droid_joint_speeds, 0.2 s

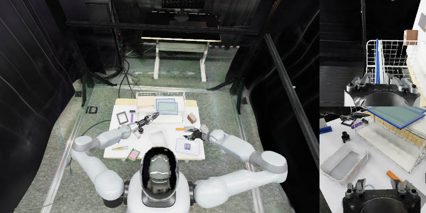R joints 53 18 -112 109 75 -11 -14, 474 -204 159, 44 54 -72, 77 -64 -1, 59. L joints -9 -47 78 -79 20 -12 -38, 613 15 203, 57 -82 0, -1 0 -100, 33. Camera -140 5 1406, 57 0 -82, 1 -100 1

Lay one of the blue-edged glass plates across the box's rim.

[0.00, 0.00, 0.00, 0.00, 0.00, 0.00, 0.00, 0.42, 0.00, -0.05, -0.01, 0.04, -0.02, 0.01, 0.02, 0.68]
